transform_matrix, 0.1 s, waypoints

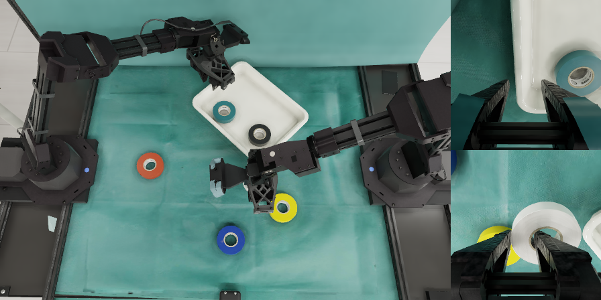R -66 -77 72, 1 -2 -100, 100 7 1, 26. L 262 57 70, -2 2 -100, -71 -70 0, 37. Camera -294 13 888, 38 0 -92, 1 -100 1
right matrix: -0.066 0.998 0.010 -0.066 0.998 0.066 -0.024 -0.077 -0.024 0.009 -1.000 0.072; gripper: 0.026
left matrix: 0.704 -0.710 -0.019 0.262 -0.710 -0.704 0.020 0.057 -0.027 0.000 -1.000 0.070; gripper: 0.037

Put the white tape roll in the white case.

right matrix: -0.067 0.998 0.003 -0.066 0.998 0.067 -0.022 -0.076 -0.022 0.001 -1.000 0.072; gripper: 0.000
left matrix: 0.710 -0.704 -0.003 0.273 -0.704 -0.710 -0.002 0.057 -0.001 0.003 -1.000 0.082; gripper: 0.039
